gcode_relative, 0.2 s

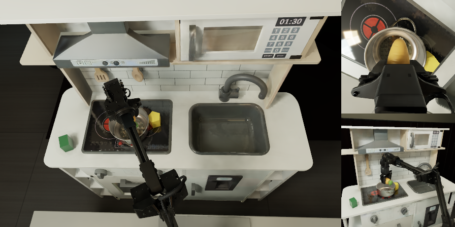R 362 154 92, 7 0 -100, 49 -87 3, 35. Camera 3 -1 724, 50 4 -87, -2 -100 -6

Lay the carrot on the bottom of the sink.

G91 G1 X0.0 Y-0.1 Z0.8 A0.0 B0.0 C0.0 S20.4
